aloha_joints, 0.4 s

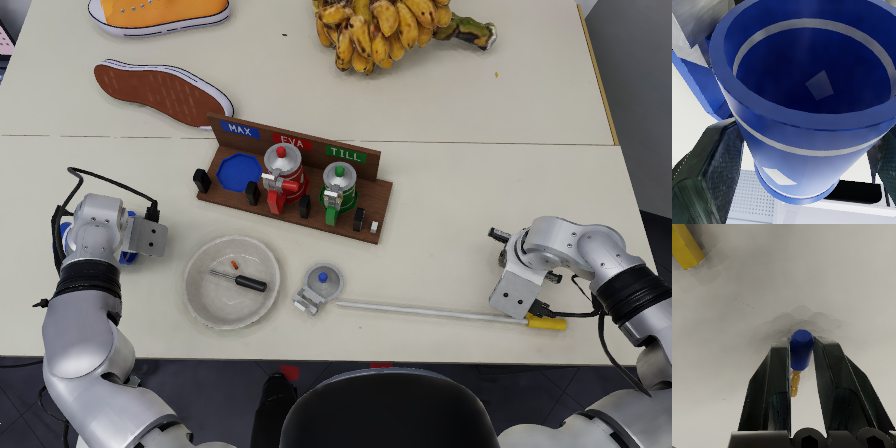R joints -61 -78 62 6 -26 -38 63, 276 -257 26, 14 -9 -99, 49 87 -1, 13. L joints -69 63 -70 52 27 -4 -63, 338 398 37, 14 46 -87, -99 9 -11, 62. Camera 79 30 678, 39 -2 -92, -5 -100 0
[-1.212, 1.093, -1.226, 0.908, 0.463, -0.078, -1.103, 0.76, -1.063, -1.354, 1.088, 0.109, -0.454, -0.656, 1.098, 0.15]

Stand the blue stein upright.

[-1.212, 1.093, -1.226, 0.908, 0.463, -0.078, -1.103, 0.26, -1.041, -1.334, 1.092, 0.124, -0.489, -0.637, 1.053, 0.00]
